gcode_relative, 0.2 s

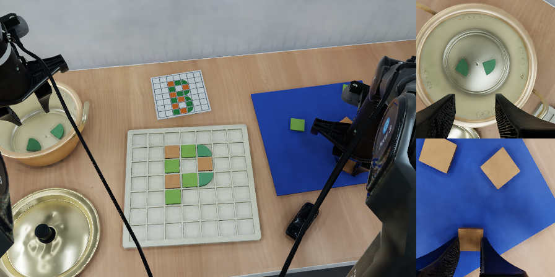R 269 -287 17, -1 0 -100, -57 -82 0, 24. L 375 234 118, 10 2 -100, 46 -89 3, 42. Camera -31 -5 655, 51 -6 -86, -11 -99 0

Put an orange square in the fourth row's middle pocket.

T1 G91 G1 X1.6 Y-0.2 Z12.5 A-0.2 B-1.0 C0.0 S17.7
T2 G91 G1 X0.0 Y0.0 Z0.0 A0.0 B0.0 C0.0 S42.4
